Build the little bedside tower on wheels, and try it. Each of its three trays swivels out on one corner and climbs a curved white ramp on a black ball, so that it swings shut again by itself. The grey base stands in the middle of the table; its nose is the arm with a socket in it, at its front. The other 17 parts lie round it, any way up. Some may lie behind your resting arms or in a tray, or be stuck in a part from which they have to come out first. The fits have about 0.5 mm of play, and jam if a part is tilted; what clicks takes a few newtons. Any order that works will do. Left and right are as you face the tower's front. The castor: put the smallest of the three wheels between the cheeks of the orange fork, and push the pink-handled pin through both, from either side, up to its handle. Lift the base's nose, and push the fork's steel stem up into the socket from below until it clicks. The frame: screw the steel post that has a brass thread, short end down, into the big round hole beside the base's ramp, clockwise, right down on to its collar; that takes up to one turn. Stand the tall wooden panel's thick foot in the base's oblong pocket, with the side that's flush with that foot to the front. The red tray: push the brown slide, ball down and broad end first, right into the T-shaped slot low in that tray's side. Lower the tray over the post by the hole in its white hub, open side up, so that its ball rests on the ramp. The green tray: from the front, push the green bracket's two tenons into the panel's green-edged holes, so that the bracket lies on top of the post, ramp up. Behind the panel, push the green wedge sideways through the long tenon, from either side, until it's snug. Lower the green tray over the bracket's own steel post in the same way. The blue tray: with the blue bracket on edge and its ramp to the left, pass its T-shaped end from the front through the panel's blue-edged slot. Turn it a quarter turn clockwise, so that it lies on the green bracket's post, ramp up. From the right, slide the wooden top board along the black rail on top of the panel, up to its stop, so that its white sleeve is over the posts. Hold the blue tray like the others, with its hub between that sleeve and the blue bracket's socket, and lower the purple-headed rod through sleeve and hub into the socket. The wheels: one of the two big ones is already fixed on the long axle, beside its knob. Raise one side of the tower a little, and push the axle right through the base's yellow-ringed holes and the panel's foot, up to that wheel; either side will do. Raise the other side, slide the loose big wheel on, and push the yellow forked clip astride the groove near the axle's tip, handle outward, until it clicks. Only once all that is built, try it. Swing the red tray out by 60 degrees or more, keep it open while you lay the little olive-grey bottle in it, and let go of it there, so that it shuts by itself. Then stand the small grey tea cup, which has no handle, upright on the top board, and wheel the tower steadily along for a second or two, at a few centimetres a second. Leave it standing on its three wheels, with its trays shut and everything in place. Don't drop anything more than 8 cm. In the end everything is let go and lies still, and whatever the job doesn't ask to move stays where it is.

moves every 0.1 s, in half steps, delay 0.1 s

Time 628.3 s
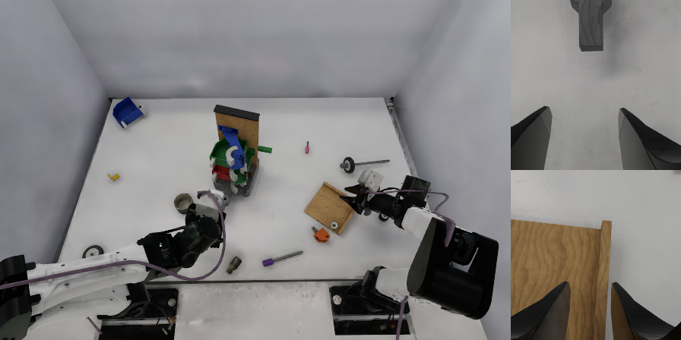C558 R568697354425531559555478581027 L472696330523557579595503470044

R532512485498506520500 L519488541513494487500
R527512486498506520500 L511498537509496493500
R513504487499500518500 L507496528509498495500
R493496498504496515500 L509492518509500495500
R480492503504494512500 L509490511508502497500
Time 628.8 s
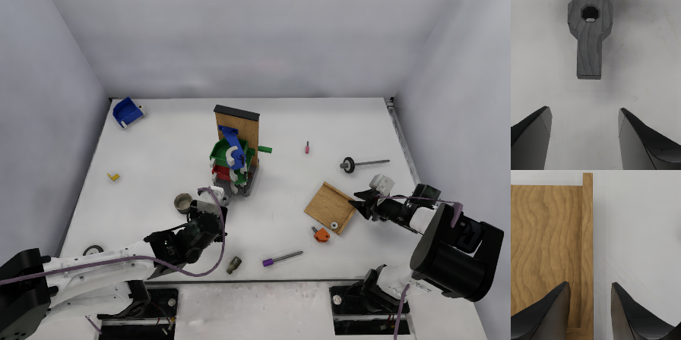C558 R575701352429530564562484577027 L474697335523553581596499473044

R473488511506494511500 L505490509506502498500
R471494508503494513500 L502492506
R468498505500494513500 L501492504
R471502505499496511500 L499494506
R472504504499496511500 L499492506
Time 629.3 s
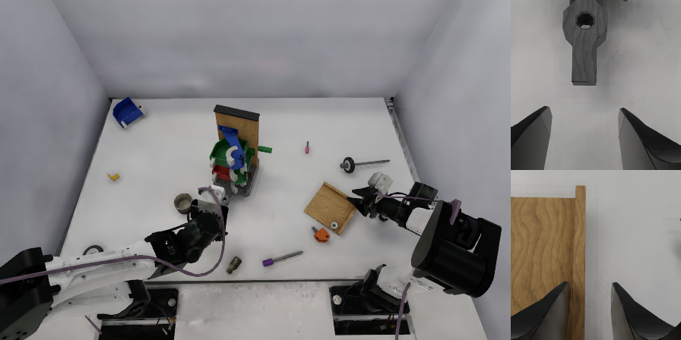C558 R574701355429527565562482576027 L474697336524552582596499472044

R479504499497496510500 L499492506
R488504497496498508500 L499492506
R489502493497498505500 L499492506
R489504493497498505500 L499492506
R488504491497498505500 L501492504
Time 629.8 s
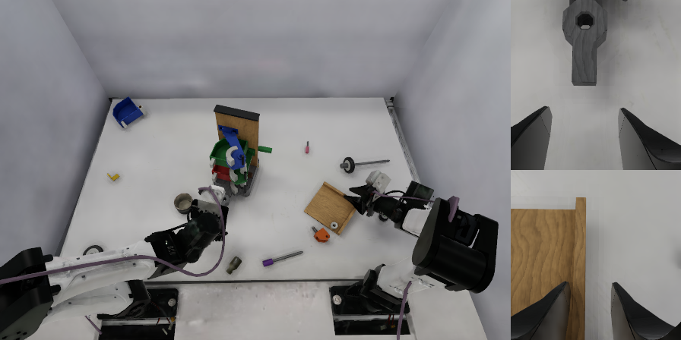C558 R572701356428525564562483576027 L474697336524552582596499472044

R488504491497496505500 L501494504
R487506490495496507500 L500494503
R486506488495496507500 L500496503
R486506488495496507500 L500496503
R486506488495496507500 L500496503
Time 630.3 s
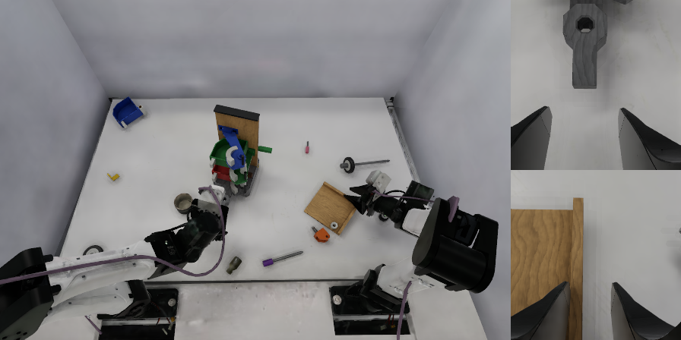C558 R573700357428525565562482576027 L475696336525551582596499472044

R486506488495496507500 L500496500
R486506488495496507500 L500496500
R487506490495496507500
R490504490497496505500
R492502493
R492500493
R492500493
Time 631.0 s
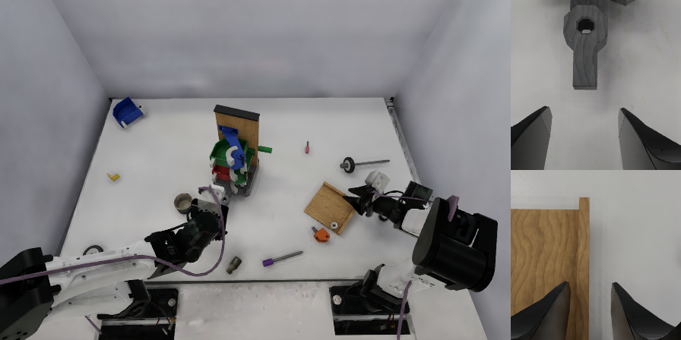C558 R572701356427525564562484577027 L475696336525551582596499472044

R492500493
R492500493
R492500493
R495500494
R495500494
R496500495
R496498495
R496498495
R496498495
R498498497
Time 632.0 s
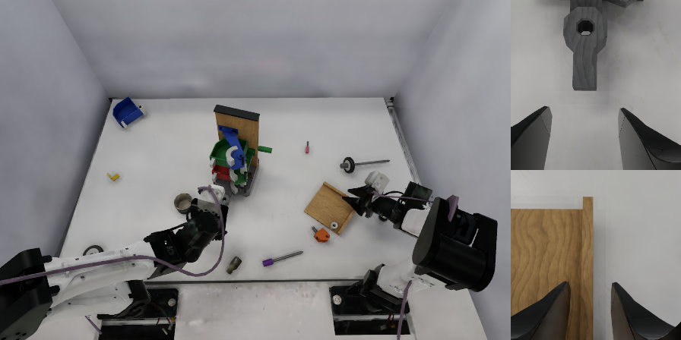C558 R571701356427525564562485577027 L475696336525551582596499472044

R496498498
R496498498
R498498497
R498498497
R496498498
R498498497 L503510513
R498498497 L507518525502498499500
R496498498 L519512541505500496500
R498498497 L528502549505500493500
R498498497 L533488542505504491500
R498498497 L535484538507506489500
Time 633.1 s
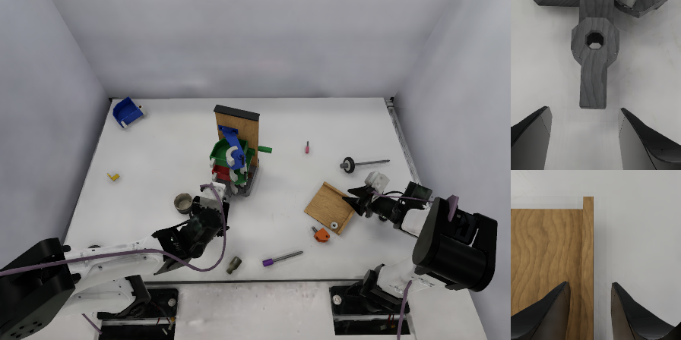C558 R571701356427525564562485577027 L474700341521551584597501475044

R498498497 L537484540506506488500
R498498497 L534482534505506491500
R498498497 L532484531504506492500
R496498498 L532480528504506492500
R498498497 L530480525503506490500
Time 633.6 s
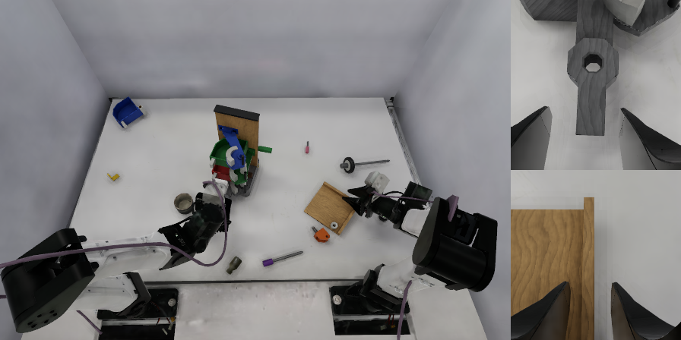C558 R571701356427525563562485577027 L476701344522550584597500475044

L526482520504506492500
L521486514502506493500
L517492509501506494500
L512498506498506497500
L508504504497506500500
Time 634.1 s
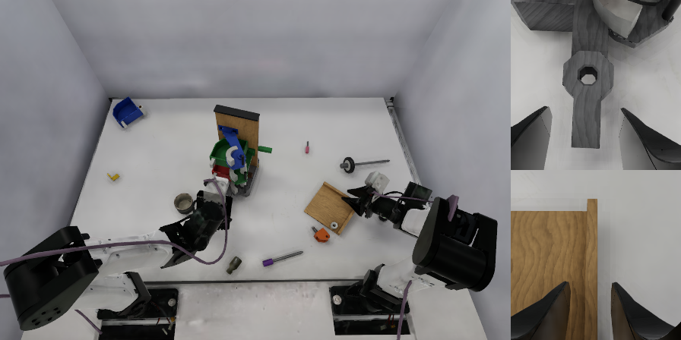C558 R571701355426525563561486578027 L477700345523548584597499474044

L506508501497506500500
L504510499496506501500
L504510499496504501500
L504508499
L503508500
L503508500
L503508500
L504508499
L503508500
L503508500
L503508500
L503508500
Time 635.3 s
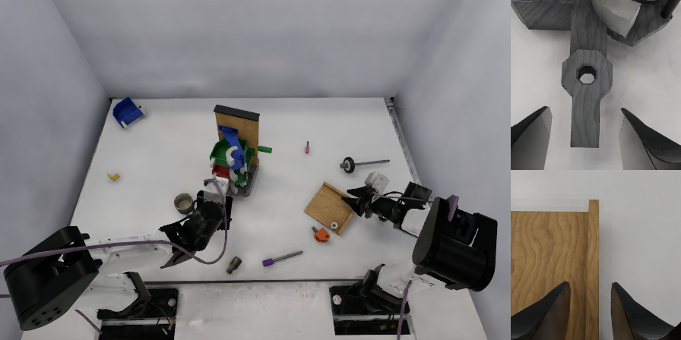C558 R571701355426524563561485578027 L477701345523549584597499474044

L503508500
L503506500
L503504500
L503502500
L503502500
L503502500
L503502500
L503502500
hold
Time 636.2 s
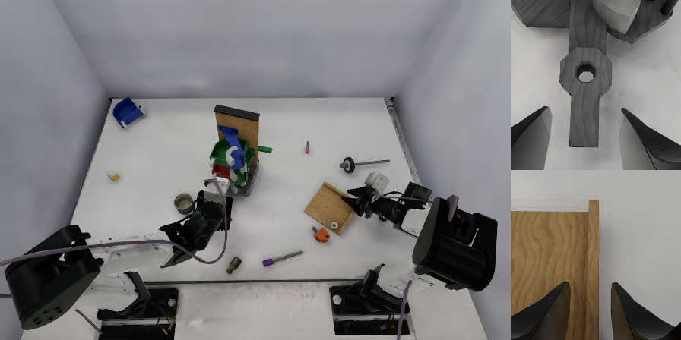C558 R571701355426524563561485578027 L477701345524550583596499473044

hold
hold
hold
hold
hold
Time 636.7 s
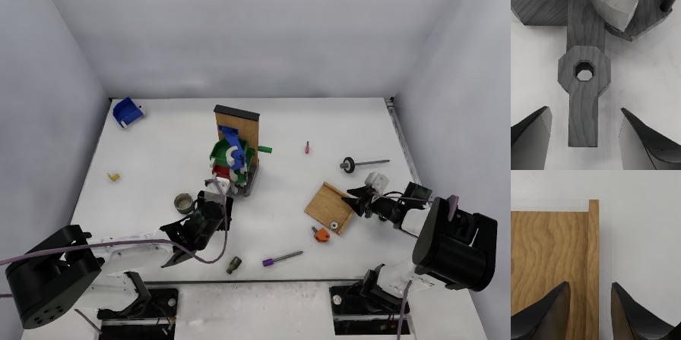C558 R571701355426524563561485578027 L477702345524550583596499472044

L501498502502500499480
L501498502502500499480
L501498502502500499486
hold
hold
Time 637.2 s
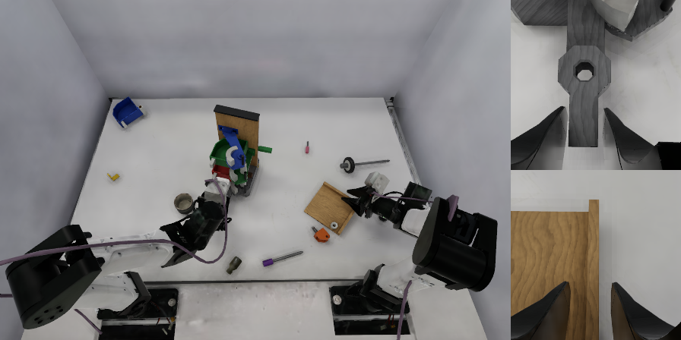C558 R571701355426524563561485578027 L477702345524550583596499472024

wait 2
L501498502502500499476
L501498502502500499476
L501500502500500500485
L501500502500500500485
L501500502500500500485
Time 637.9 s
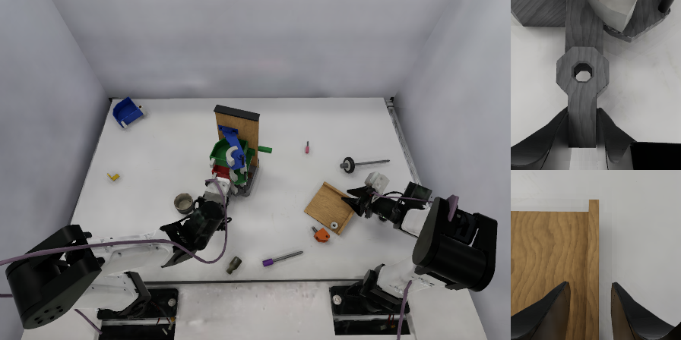C558 R571701355426524563561485578027 L477702345525550583596499472016

L501498502
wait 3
L515494496500492497490
L530490489502482496490
L539490485502476496490
L539490482502472496490
L536490481502472496490
L535490480502472496490
L537488479502472496490
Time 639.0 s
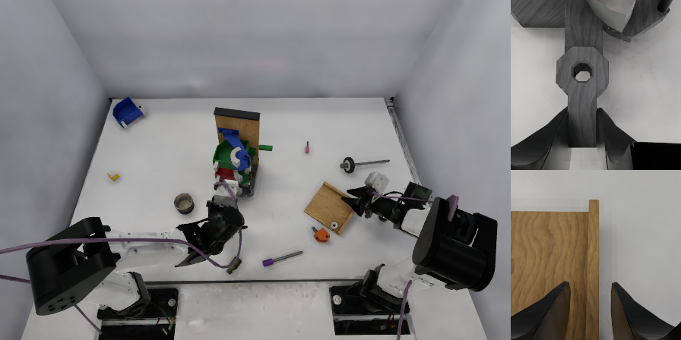C558 R571701355426524563561485578027 L482702343515550585598500483016

L534488478502472496490
L524488481502478496490
L519488482502482496490
L515488483503484498490
L516488482503482498490
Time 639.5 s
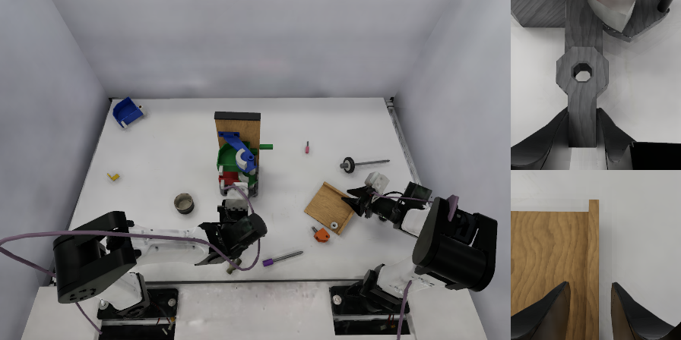C558 R571701355426524563561485578027 L488702341504550587600500495016

L515488483503484498490
L507488487505488496490
L501488489505492496490
L495492491503494498490
L491498492502494499490
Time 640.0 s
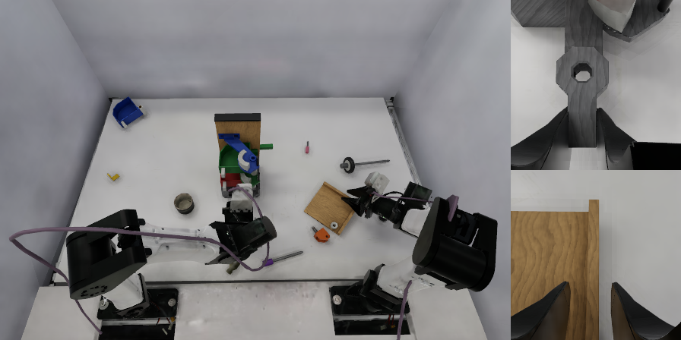C558 R571701355426524563561485578027 L491702340499550587600500501016

L489500493500494500490
L489500493
L491500492
L491500489
L491500489
L491500489
L490500490
L490500490
L490500490
L491500489
L491500489
L489500493
L489500493
L489500493
L495500497500498500490
L500500500
hold
L500498500500500500518
L502498499500500500518
L502498499500500500517
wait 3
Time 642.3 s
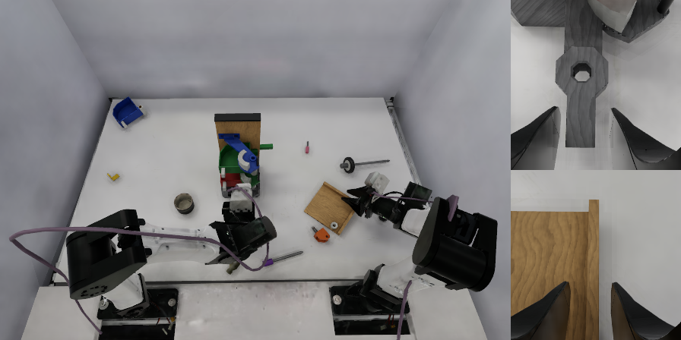C558 R571701355426524563561485578027 L491702340499550587600498502033

hold
hold
hold
hold
hold
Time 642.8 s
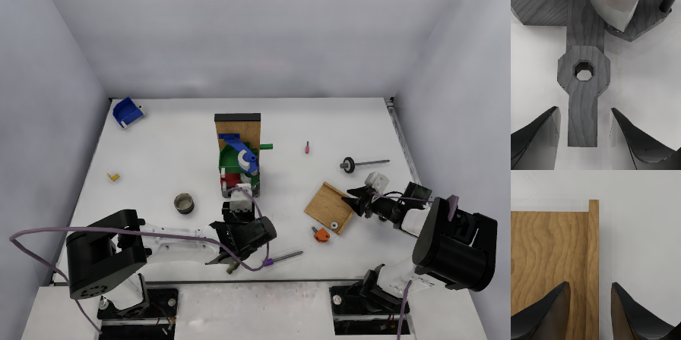C558 R571701355426524563561485578027 L491702340499550586600499502033

hold
hold
hold
L504480486503502498500
L512460473505502496500
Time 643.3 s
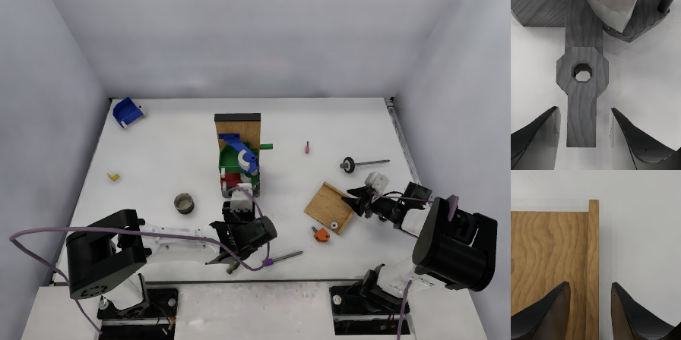C558 R571701355426524563561485578027 L491702340499550586600499502033

L510454461505502493500
L505448461507498492500
L492456468505494493500
L489464473505492493500
L487472480505492496500
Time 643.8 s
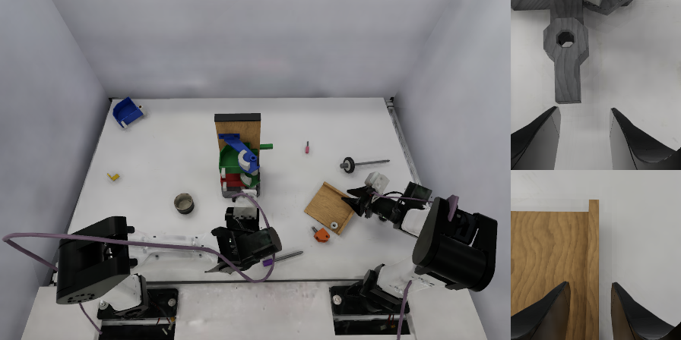C558 R571701355426524563561485578027 L494696333503551586600499497033

L484478487505492496500
L488480494506492495500
L490482500506492495500
L490486503506492495500
L489492506505492496500
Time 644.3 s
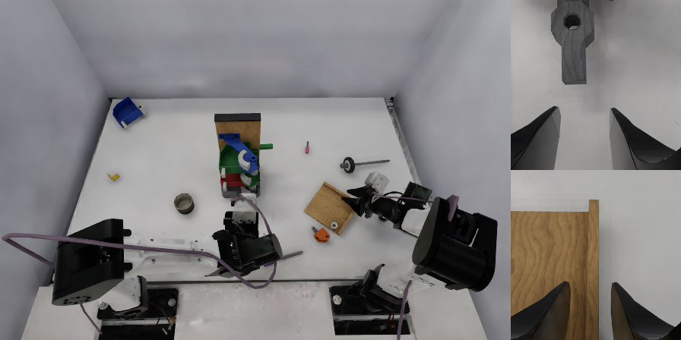C558 R571701355426524563561485578027 L493695330502551586600500498033

L488498507503494498500
L486502508503494498500
L487504506504494499500
L488504504504494499500
L488504504504494499500
L488504504504494499500
L488504504503494500500
L488504504
L488504504
